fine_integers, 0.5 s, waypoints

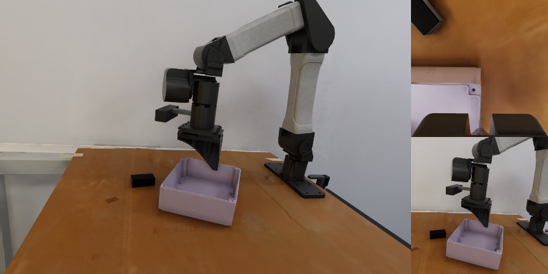R 250 27 54, -2 0 -100, -46 -89 1, 1. Camera 449 517 271, -30 -91 -28, -95 27 14
24982,2685,5359,30505,-7384,-391,122

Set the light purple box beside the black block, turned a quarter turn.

25398,2864,3321,30345,-8000,-205,3386
